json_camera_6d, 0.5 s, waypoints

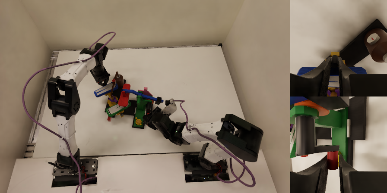R 8 107 952, -40 -40 82, 71 44 56, 16. L -231 -72 1039, -12 30 94, 84 -47 26, 13. Camera 945, -1 -51 -86
{"right": {"position": [0.008, 0.107, 0.952], "rotation": [0.587, -0.802, -0.110, 0.706, 0.440, 0.555], "gripper": 0.016}, "left": {"position": [-0.231, -0.072, 1.039], "rotation": [-0.527, -0.827, 0.197, 0.841, -0.473, 0.264], "gripper": 0.013}}

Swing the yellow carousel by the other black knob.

{"right": {"position": [0.009, 0.107, 0.952], "rotation": [0.583, -0.804, -0.116, 0.709, 0.434, 0.556], "gripper": 0.014}, "left": {"position": [-0.236, -0.069, 1.036], "rotation": [-0.567, -0.803, 0.184, 0.813, -0.508, 0.285], "gripper": 0.008}}
